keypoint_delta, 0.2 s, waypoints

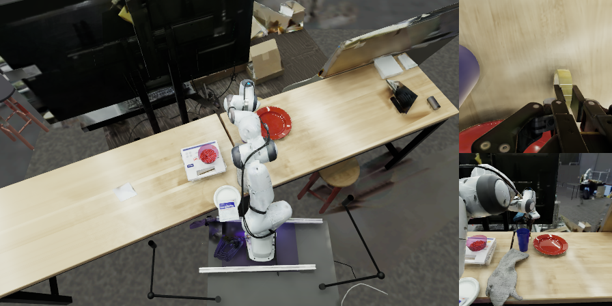R 110 1641 1113, 0 100 -1, -20 1 98, 14. Camera 1686, 1 89 46, 100 -1 0

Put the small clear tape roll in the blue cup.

R500468497499501513503501486
